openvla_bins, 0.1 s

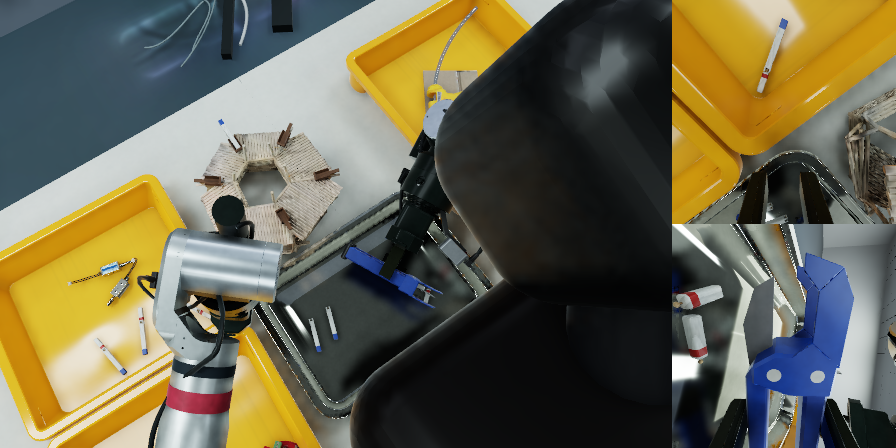R 84 77 862, -46 89 6, -17 -2 -99, 45. L -150 112 809, -11 27 96, 5 -96 27, 19. Camera 891, 0 -34 -94

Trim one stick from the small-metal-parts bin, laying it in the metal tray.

128 128 128 128 128 128 176 121 125 130 132 119 103 81
